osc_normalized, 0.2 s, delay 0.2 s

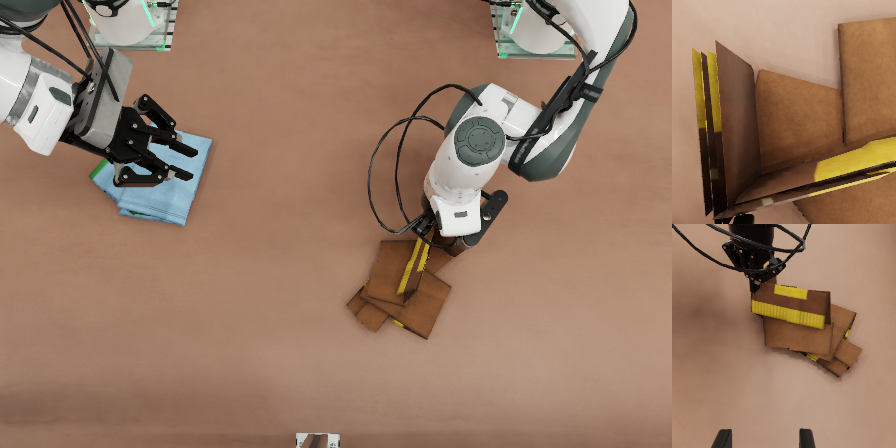R 563 -199 384, 7 69 -72, 100 -7 3, 37. L 547 212 94, 0 0 -100, 80 -61 1, 0. Camera 873 28 1040, -32 -1 -95, -2 100 0

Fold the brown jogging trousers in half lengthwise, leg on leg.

[0.000, 0.001, 0.002, 0.000, 0.000, 0.000, 0.18, 0.000, 0.000, 0.000, 0.000, 0.000, 0.000, 1.00]
